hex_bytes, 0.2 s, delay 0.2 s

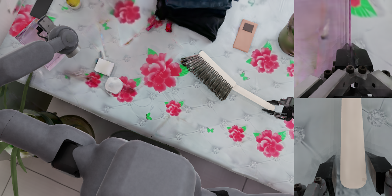R 536 1083 153, -58 77 27, 43 0 90, 38. L -416 1000 464, -47 77 44, 69 0 73, 3. Camera 1093, 0 98 17, 100 0 0

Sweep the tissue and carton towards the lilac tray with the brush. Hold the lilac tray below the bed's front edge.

84C81084280E8007EEFFF7D77C97D579D80C87EFFF
